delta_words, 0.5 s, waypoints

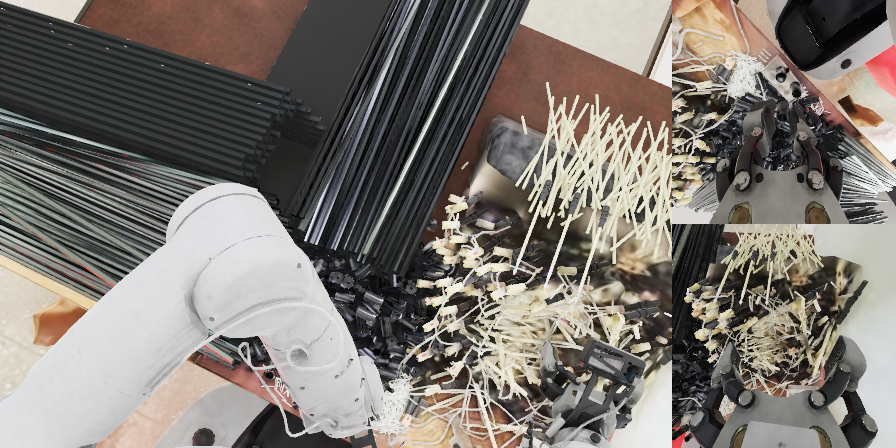R 358 968 42, 35 57 74, 91 -3 -41, 120. L 12 1106 -31, 4 99 -12, -96 0 -28, 16. Camera 1216, 0 97 24, 100 0 0

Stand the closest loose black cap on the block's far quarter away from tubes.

L right 26 near 3 cw 25 close 6
